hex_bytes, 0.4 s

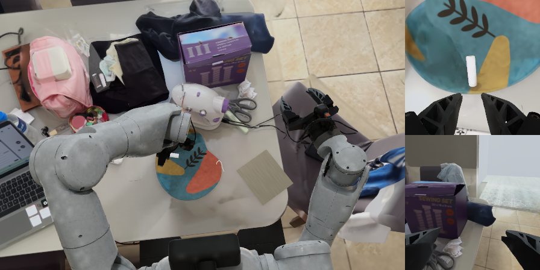R 254 998 454, -36 26 89, 93 3 37, 79. L -136 1147 345, -15 99 3, -22 0 -98, 24. Camera 1214, -2 95 32, 100 2 0

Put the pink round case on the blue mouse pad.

8008008008008008000005317AA80382D80F90D728
